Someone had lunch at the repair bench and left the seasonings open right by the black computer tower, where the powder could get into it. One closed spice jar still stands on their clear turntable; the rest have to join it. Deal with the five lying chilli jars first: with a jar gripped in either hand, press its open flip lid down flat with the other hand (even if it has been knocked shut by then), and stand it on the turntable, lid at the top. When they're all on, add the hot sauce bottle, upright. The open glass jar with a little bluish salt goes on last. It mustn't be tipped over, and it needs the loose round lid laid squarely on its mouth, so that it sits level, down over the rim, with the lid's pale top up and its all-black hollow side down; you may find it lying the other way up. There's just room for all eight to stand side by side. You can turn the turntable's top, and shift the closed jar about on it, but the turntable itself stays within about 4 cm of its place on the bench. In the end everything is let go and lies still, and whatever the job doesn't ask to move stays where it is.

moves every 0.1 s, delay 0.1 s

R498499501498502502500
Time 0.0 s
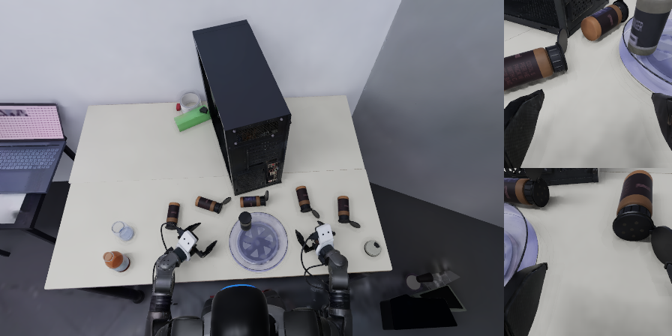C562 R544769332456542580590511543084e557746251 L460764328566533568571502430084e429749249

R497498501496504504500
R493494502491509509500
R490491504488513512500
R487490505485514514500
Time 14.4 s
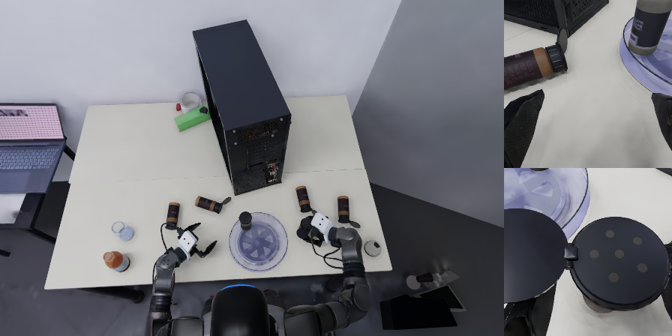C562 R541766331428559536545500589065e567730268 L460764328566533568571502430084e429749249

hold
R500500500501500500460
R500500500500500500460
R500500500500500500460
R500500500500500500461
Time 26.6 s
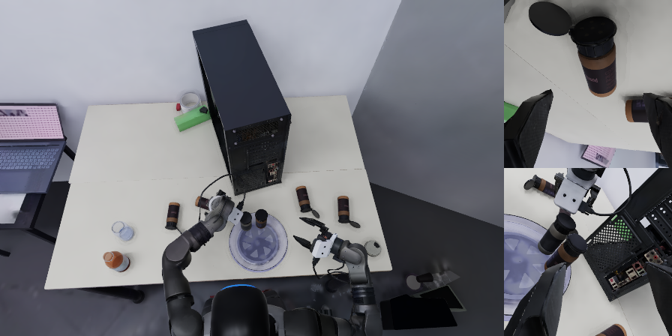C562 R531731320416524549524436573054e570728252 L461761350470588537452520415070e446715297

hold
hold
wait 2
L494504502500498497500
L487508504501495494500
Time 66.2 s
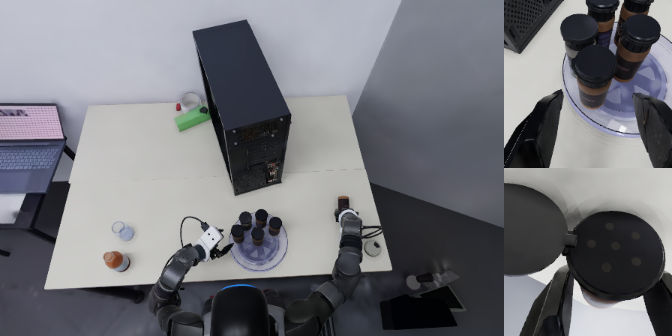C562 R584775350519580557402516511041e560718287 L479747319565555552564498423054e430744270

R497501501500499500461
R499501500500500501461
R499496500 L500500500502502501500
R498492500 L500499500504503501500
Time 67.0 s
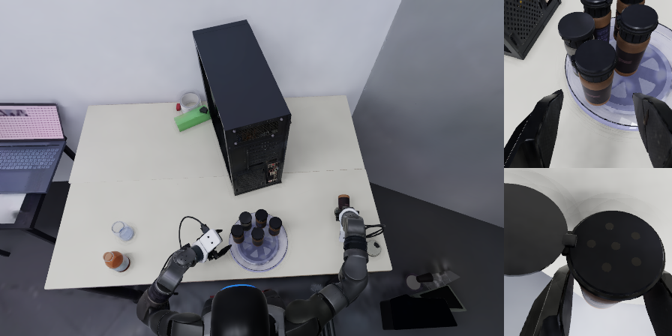C562 R581767349518580557402513513041e564714283 L478748318567554551556509418054e423740265

R426467502507500522490 L504494500521516504495
R425468501507501524490 L502495501522516504495
R425466497507503527490 L501496501522515503485
R427461495506504530490 L501496501523515503487
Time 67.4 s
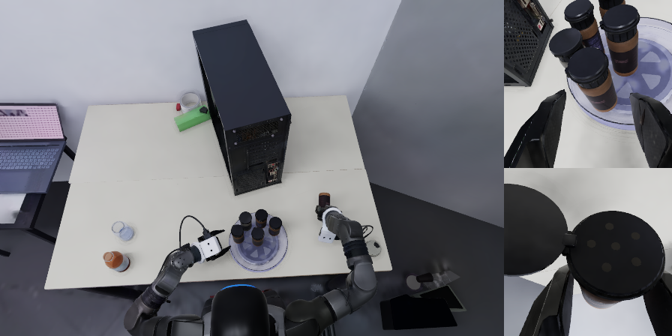C562 R559759347500580560402489515041e567711278 L479748317574546549539529413047e418737258

R430456489505505534490 L500496500523514502482
R432453485503505537490 L499496499523513502488
R434454481500506539490 L497495498522513500482
R431455480497505542490 L495494497521513499487
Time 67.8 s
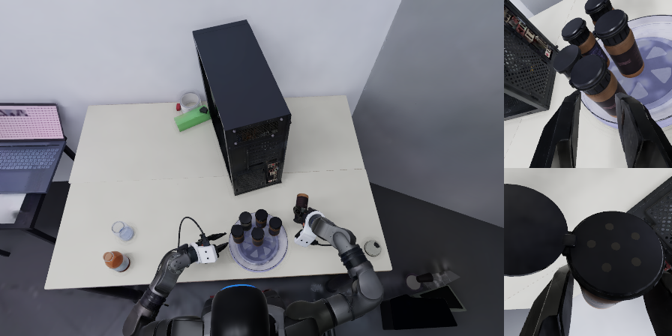C562 R536748341474575561414453521041e570710273 L478747317581536547525552418024e418738253

R429462481493504543490 L490492497519514498486
R428468483491504543490e497512508 L486491496517514498492
R427477486487503542490 L482490494516515497491
R427483486485502541490 L480487493516515495500
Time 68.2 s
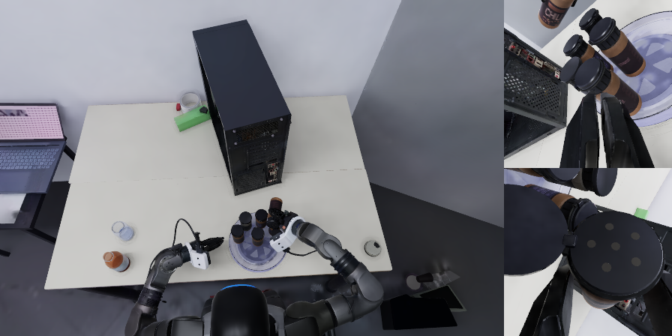C562 R512738334443561556448421533041e569712274 L475746315588526539512568427002e419739254

R433489488483500536490 L486486494515516493500
R440492491483499532490 L491486495515517492500
R457494495487499523490 L504492498510512494500
R471496497491499516490 L512497500506507496500
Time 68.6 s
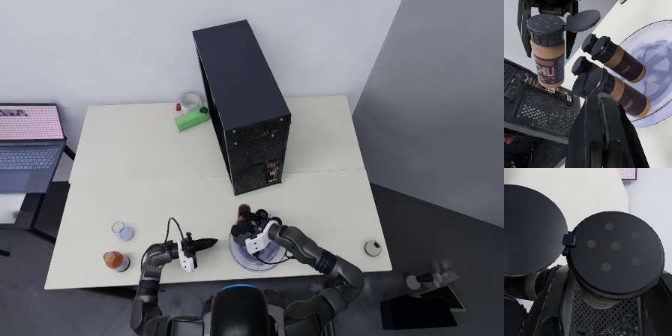C562 R487736328421543543483416552041e562724282 L471743313596515524503579439000e421740259

R488495500496501508490 L511499500502503499500
R494493499499500504490 L506500500
R498492500 L502499500
R496492498502499502490 L502498500
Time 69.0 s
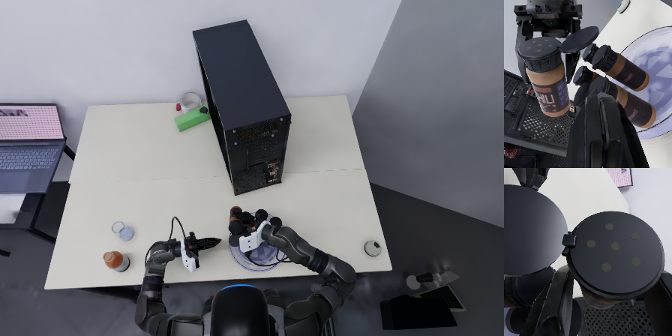C562 R483737328418540541491420559041e559728284 L473743312597512521502581441000e423742262

R497492498502498502490 L501498500
R497492498503498502490 L501498500
R497493498502499502490
R499495500
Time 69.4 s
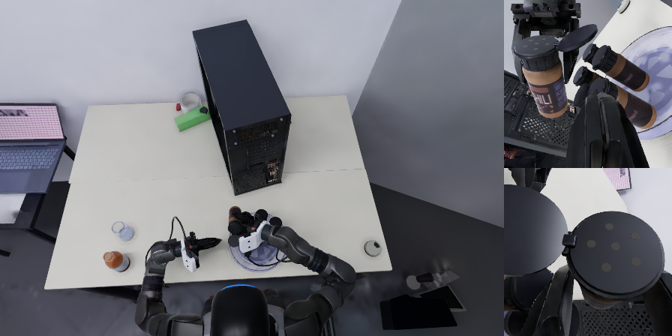C562 R482736328417539541491419558041e559727284 L473742312597513521502581441000e423741262

R499497500
hold
hold
hold
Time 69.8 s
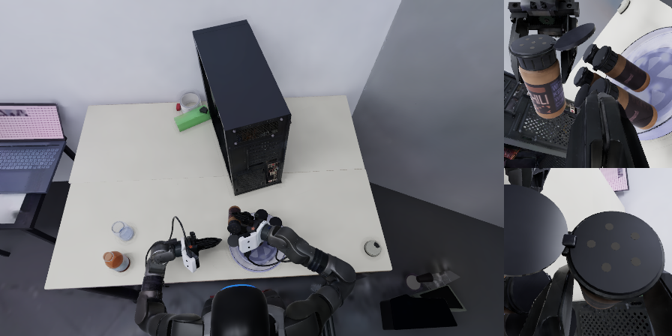C562 R482735328417538541492419557041e559727284 L473742312597513521502581442000e423742262

hold
L506500500
L512500501
L525500500
L536501498500500499500
L534494491
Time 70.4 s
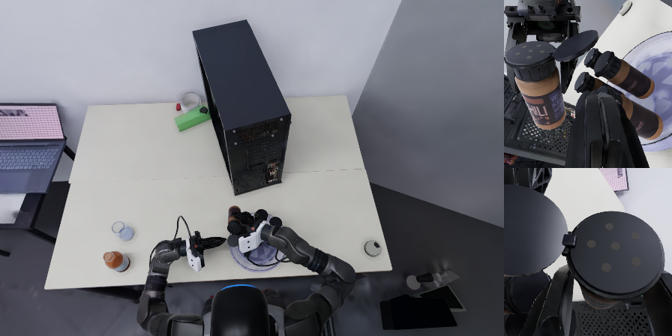C562 R482735328417538541492419557041e559728284 L479742313597511521503581442000e424743262

L528489484
L516477483499498503500
L508468485499496503500
L503463498500492505500
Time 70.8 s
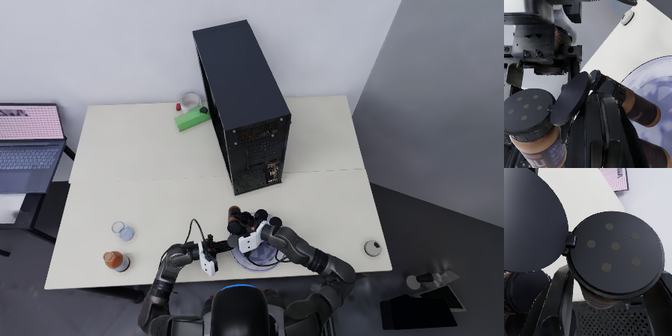C562 R482735328417538541492419557041e559728284 L488736308597513522502581442000e424743260

L502462509499490505500
L498475520499488506500
L494488525498486507500
L494500523498490504500
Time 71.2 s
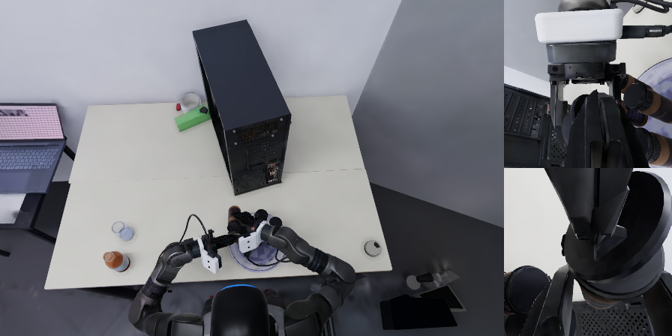C562 R482735328417537541492418557041e559728284 L488725312592521532501582443000e420737263

L495506518499494502500
L497508512
L498506508
L498503506
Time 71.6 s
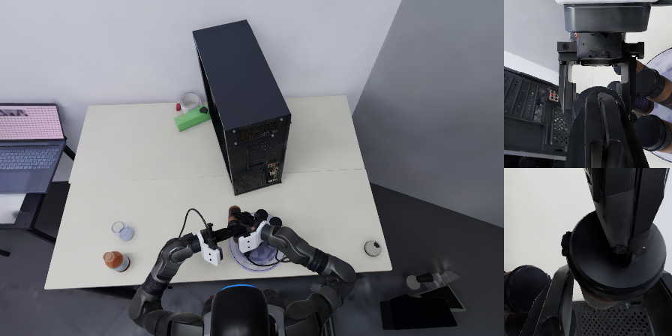C562 R482735328417538542492419558041e559728284 L487726317590523537503581441000e420736265

L498502505
L491496495
L485490486
L474488484
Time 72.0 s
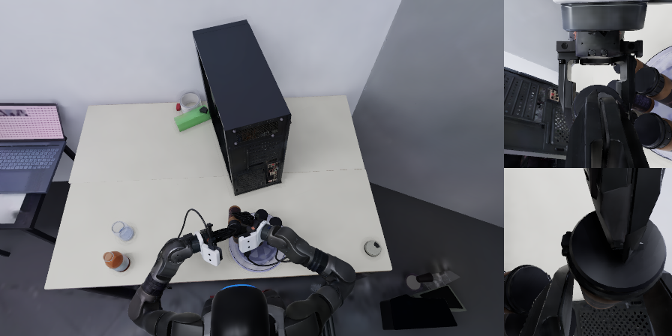C562 R482735328417537541492418557041e559728284 L486726316590524537502581441000e420736264

L469487487
L477491494
L488493499
L496496501
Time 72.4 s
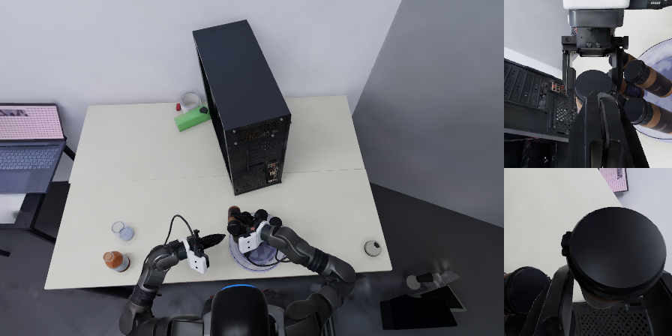C562 R482735328417537541492418557041e559728284 L478723311589524537502581441000e416734257

L497499501
L497500502
L498501501
hold
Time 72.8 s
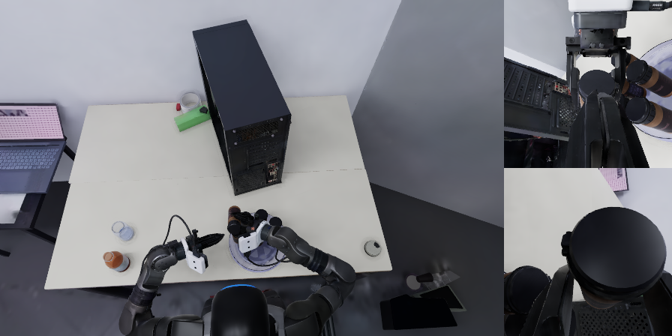C562 R482735328417537541492418557041e559728284 L478723311590524538503581442000e416734257

hold
hold
hold
R510498498497501502490 L490501499497497499500
R519496495494503504490 L480502498494494499500
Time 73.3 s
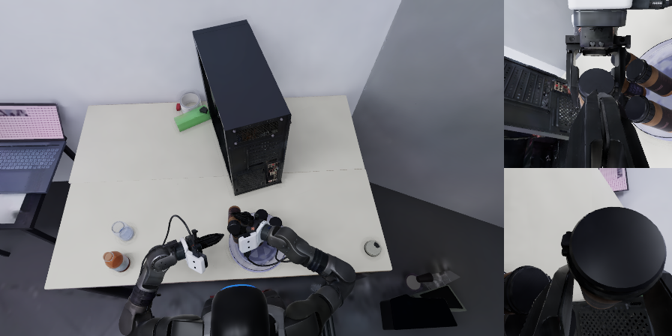C562 R483735328417538541492419558041e560727283 L477723311589524538504581441000e416734256

R534492488487507507490 L458503496489488496500
R543488482481510509490 L441503494486483494500
R542488478477512508490 L430503493484478492500
R535487477475513508490 L428500492485477491500
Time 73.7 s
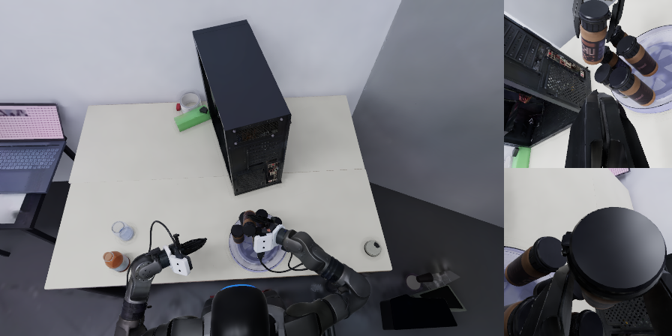C562 R496735324420541543504431572041e567723274 L462727309583527548518569430000e415733245

R527491477475514506490 L427501490485474489514
R525495479475516505490 L427504489484472488508
R523501482475520505490 L427507486484468487520
R525505485475524506490 L427509485484466486516
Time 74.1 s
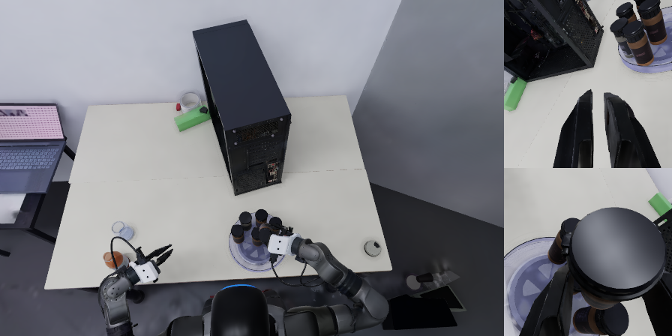C562 R507733316426551544522457587041e573714263 L436729305568529568550549429012e417731232

R524512491478528508490 L427509483484465485528
R524519496480531509490 L426508483485465484519
R521526503484532510490 L425507483486466483526
R519531506486532511490 L424506483487467483518
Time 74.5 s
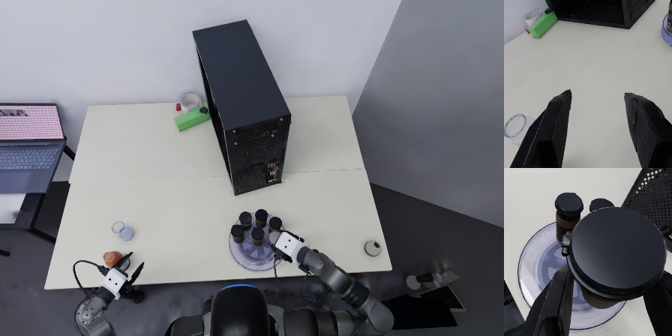C562 R514737313438557554554482582041e573714258 L410732300541533585583525450045e419728225

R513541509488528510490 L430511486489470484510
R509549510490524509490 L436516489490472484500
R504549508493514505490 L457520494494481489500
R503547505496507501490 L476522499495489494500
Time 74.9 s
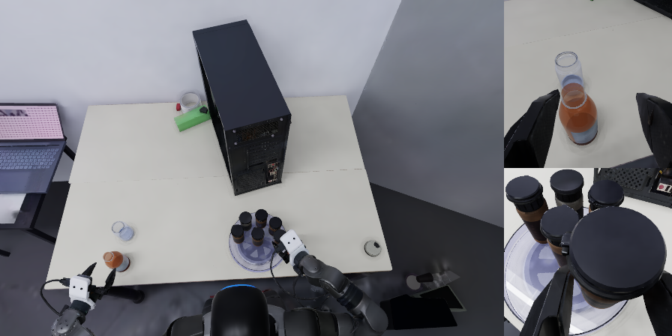C562 R517749317449557565578499562041e572722256 L386736296517537592598503481059e417725226

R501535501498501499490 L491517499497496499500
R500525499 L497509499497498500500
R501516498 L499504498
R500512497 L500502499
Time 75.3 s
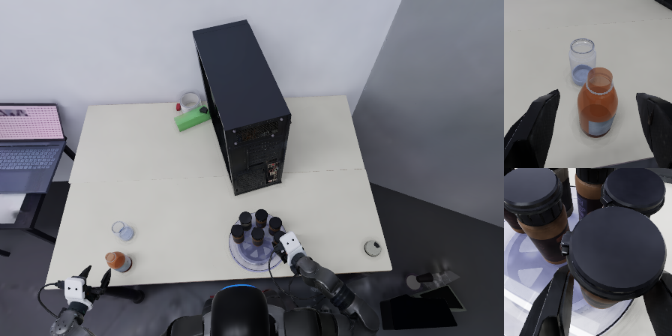C562 R518759318452558566581500559041e570729256 L382740296512537592599498488060e416726228

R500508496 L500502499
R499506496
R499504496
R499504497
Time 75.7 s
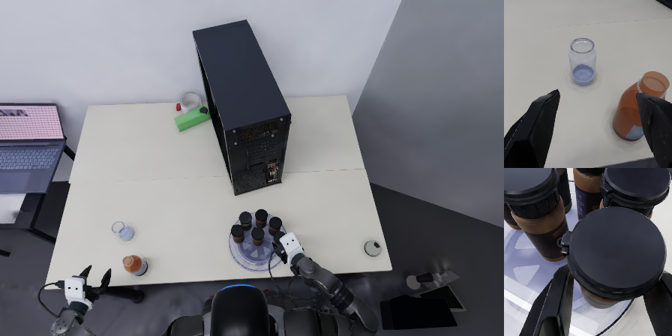C562 R518761318452558566581499559041e569730255 L382740296512538592599498488060e416726228

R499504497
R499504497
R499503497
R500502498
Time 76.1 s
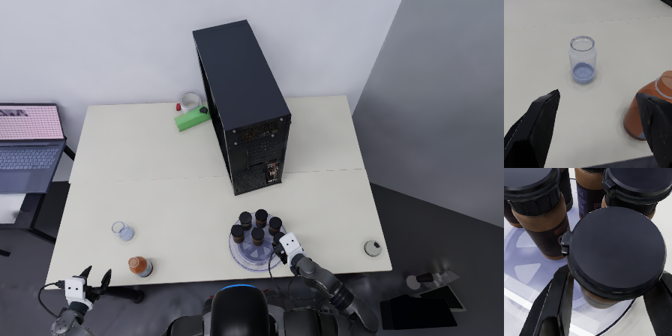C562 R518762318452558566581500559041e569730255 L382740296512539591599498488060e416726228

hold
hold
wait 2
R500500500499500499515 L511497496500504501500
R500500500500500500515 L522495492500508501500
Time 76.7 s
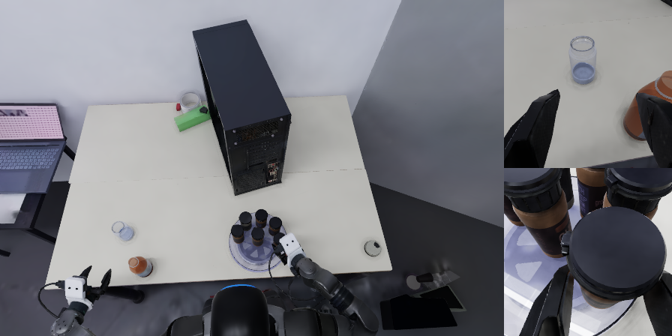C562 R518762318452558565581500559041e570730255 L383740295512539591599498487060e417726227

R500500499499500500512 L540488486501512501500
R500502498 L552481483502515499500
R501498497 L544492491502511499500
R503495494 L529506502503507499500
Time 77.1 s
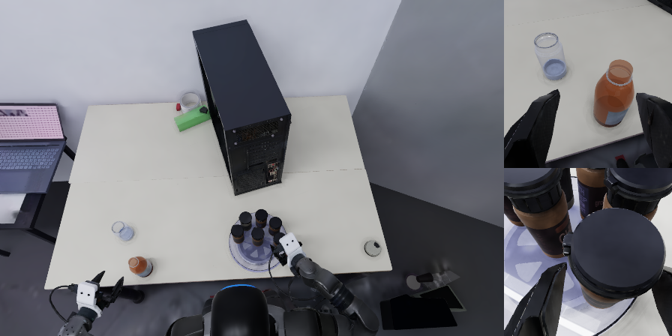C562 R518762318452559565581500559054e570730255 L394739291522542588597499476060e420725221

R508487487 L513509504503502499500
R511480482 L505506502
R511473481
R510468485503499501500
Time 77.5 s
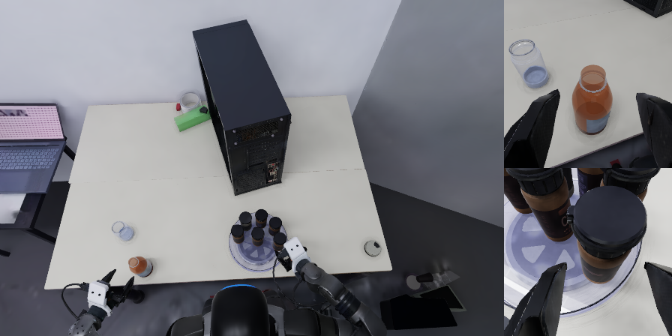C562 R522759311453561564581501559054e572724249 L402740291528539588595499470060e423727219

R522474491502501500500e500475473
R536482496502502499500e496482471
R553494503501504499500
R566502509500506497500
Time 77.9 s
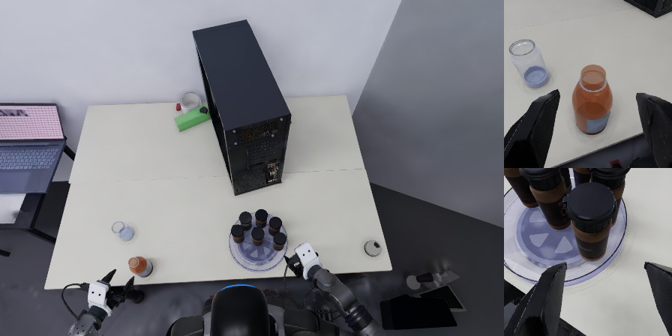C562 R530753307453562563582503558054e572716239 L402740291528539588595499470060e423727219

R573511509498507496500
R575515507496508495500
R577515503495508494510
R577515500493508494510
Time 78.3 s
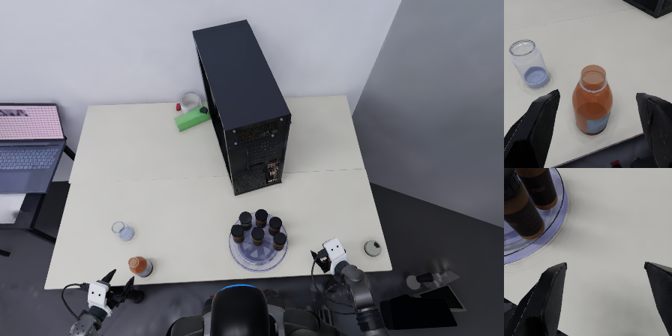C562 R554756310460565565586501552056e571715237 L402740291528539588596499470060e423728219

R578510496492512494511
R578507492491516494507
R577502487488524496509
R577496484486530497506
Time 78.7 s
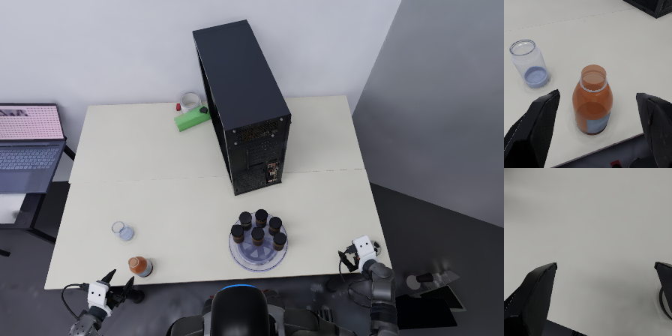C562 R579759310474573563592499539071e573713241 L402740291528539588596499471060e423728219

R566503485487531500500
R555510488491529502500
R534517491494520502500
R520519490494511501500
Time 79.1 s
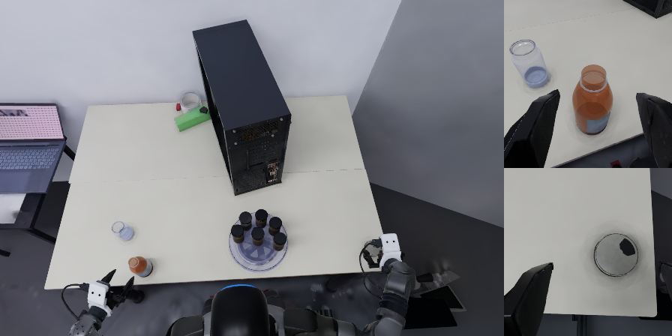C562 R597759309492580559599501512075e574711248 L402740291528539588596499471060e423728219

R508513493496505500500
R506506495498503499500
R505502496
R504500497
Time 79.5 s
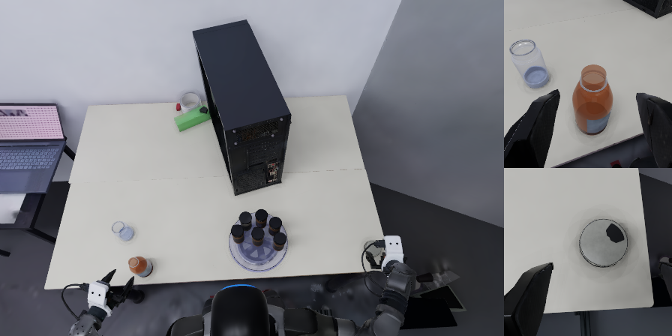C562 R601764308497583556600502503075e574712250 L402740291528539588596499471060e423728219

R504500498
R504500498
R503499499
R502500499
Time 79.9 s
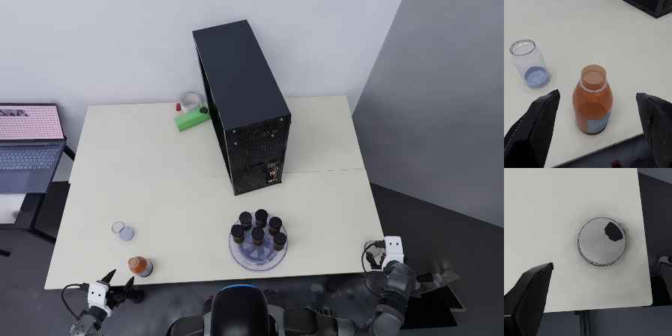C562 R602764307497583556600502503075e574712250 L402740291528539588596499471060e423728219

hold
hold
hold
hold
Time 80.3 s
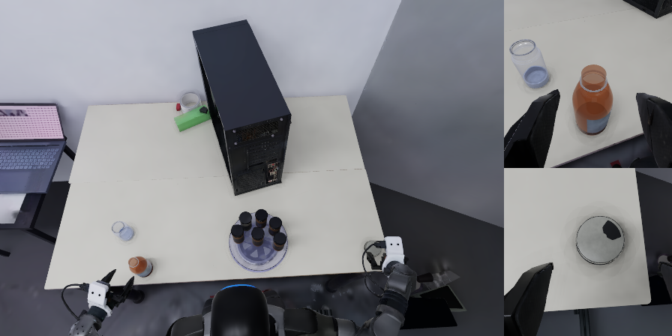C562 R602764307498583556600501502075e574712250 L402740291528539588596499471060e423728219

L504507509
L507514519
L511519528
L512521531
L510517524
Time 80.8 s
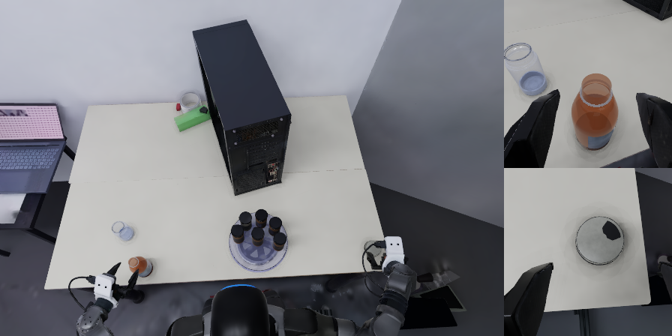C562 R602764307498583556600501502075e574712250 L403744298527537589596499471060e422731222

L507512515
L504506507
L502502503
hold
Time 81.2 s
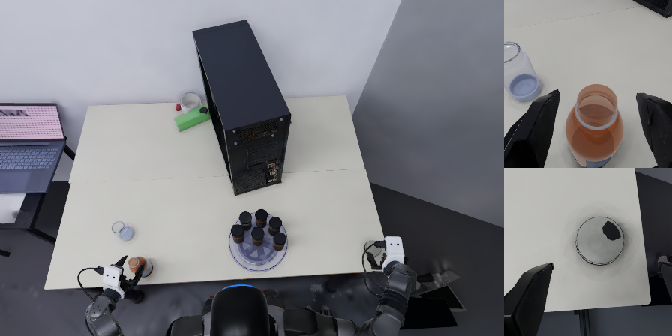C562 R602764307498583556600501502075e574712250 L405748303527539588596498471060e421733225

hold
hold
L501500501500501501460
L501500501500501500460
L501500501500501500460
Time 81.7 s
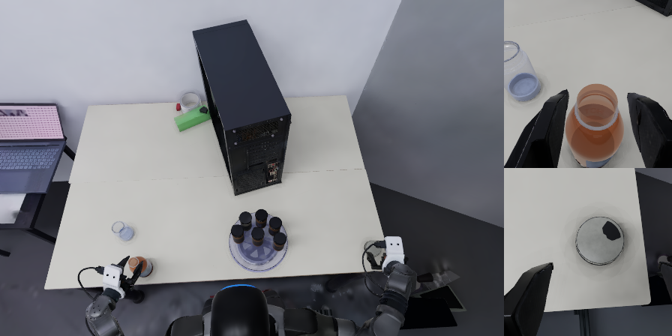C562 R602764307498583556600501502075e574712250 L405749304527539588596498471039e421733226

L500499500500500500469
L500499500500500500469
L500500500500500500469
L500496500
L500492500
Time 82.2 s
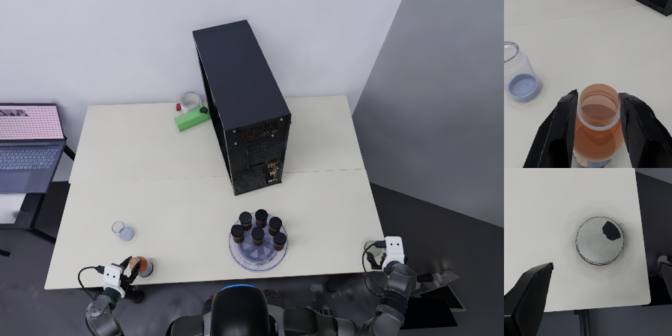C562 R602764307498583556600501502075e574712250 L405749304528539588596498471031e421732226

L507478501500503500490
L515465503501506500490
L534466506501512499490
L549472508502517498490
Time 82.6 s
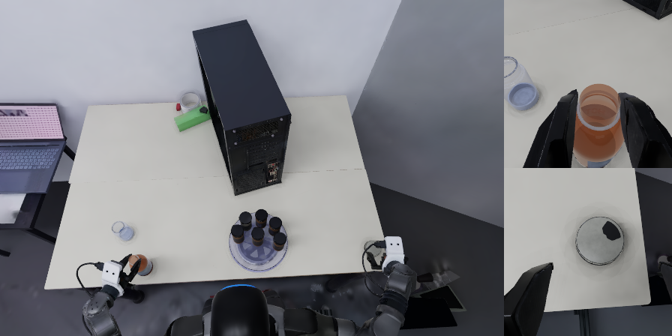C562 R602764307498583556600501502075e574712250 L409742305531541586594500466031e419729226

L559486508501521498490
L562494508501522499490
L565500507500523498490
L565501506499522498490
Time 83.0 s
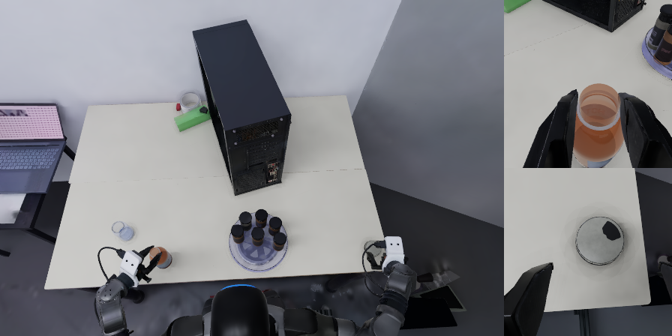C562 R602764307498583556600501502075e574712250 L429736308552540576583500444031e417728230

L565499503499522498490
L565498501499522498490
L564496498498521498490
L563495496498520498490
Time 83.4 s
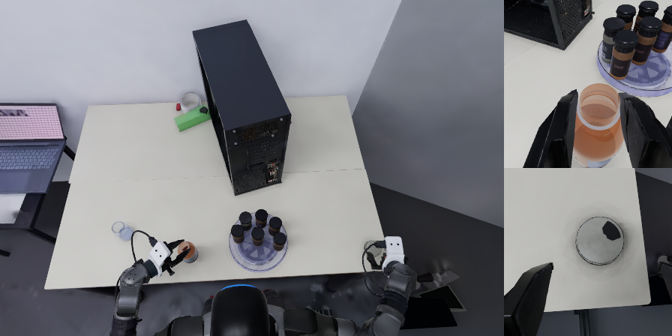C562 R602764307498583556600501502075e574712250 L451735310570539560564501423031e414727238

L563497494497518498490
L563499493496516498490
L561502491496514498490
L559505490495513499490
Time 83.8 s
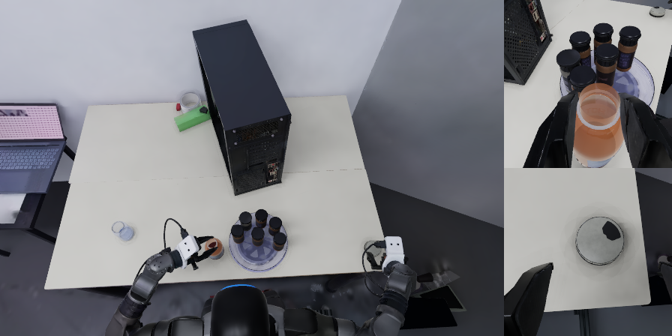C562 R602764307498583556600501502075e574712250 L474731310581538544546503411031e413726253

L560507490495511499490e518505550
L561508490495511500490
L558510489494510500490
L554510491495508501490
